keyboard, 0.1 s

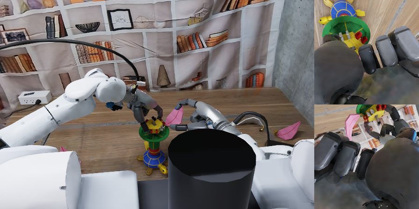R 60 519 627, -80 53 29, -25 14 -96, 66, tips -40 -135 230, -38 -213 230, -7 -148 128, 12 -151 122, 32 -151 116. L -24 615 708, 3 100 -6, 41 4 91, 59, tips -48 136 234, -50 208 233, -12 147 136, 10 150 133, 29 151 125. Camera 813, 0 59 81, 100 0 0

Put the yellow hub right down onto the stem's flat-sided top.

L> d1 r2 w1 x43
